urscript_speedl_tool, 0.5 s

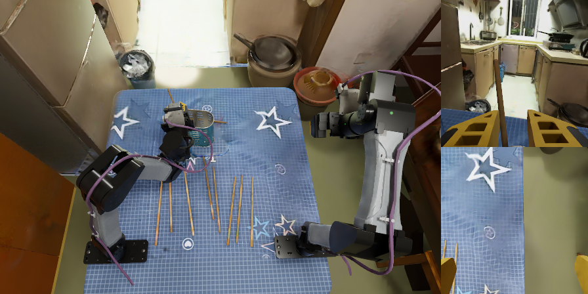R 325 619 394, -1 89 46, 100 0 1, 93. L -145 719 544, -15 -13 98, 99 -8 14, 19. Camera 920, 1 88 47, 100 -1 0

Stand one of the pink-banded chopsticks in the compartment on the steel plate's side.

speedl(in_tool([0.000, 0.000, 0.000, 0.00, 0.00, 0.00]), a=5) # right
rq_move(0) # right
speedl(in_tool([-0.021, -0.001, -0.012, 0.00, -0.16, 0.10]), a=5) # left
rq_move(201) # left
